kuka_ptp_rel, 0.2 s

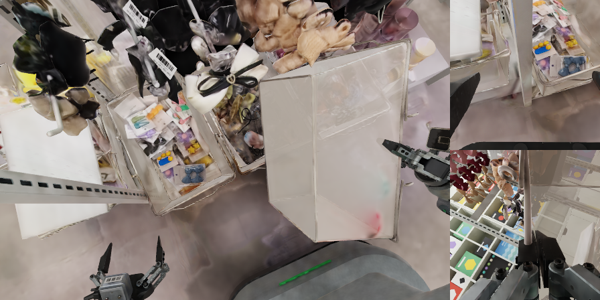R joints -122 37 38 122 102 0 -56, 284 -163 544, 65 68 34, 49 -2 -87, 3. L joints 120 -71 -72 -135 -25 29 32, 307 336 388, 79 -21 -57, -27 -96 -2, 101. Camera 301 132 950, 19 -10 -98, -41 -91 1

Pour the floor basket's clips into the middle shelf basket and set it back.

R: PTP_REL {A1 -10.37, A2 0.61, A3 11.97, A4 2.52, A5 -3.78, A6 0.41, A7 1.92}
R: GRIP(0.0)
